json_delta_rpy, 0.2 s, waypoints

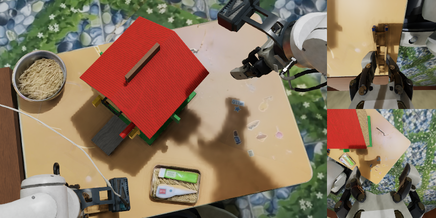R 429 -200 232, 32 27 -91, 65 -76 0, 112. L 201 182 15, 0 -8 -100, -100 0 0, 26. Camera 164 8 949, 25 -4 -97, -14 -99 0

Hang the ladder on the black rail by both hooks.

{"left": {"position": {"x": -1.1, "y": -1.1, "z": -0.1}, "rotation": {"roll": 0.0, "pitch": 0.5, "yaw": 0.0}, "grip": 0.12}}
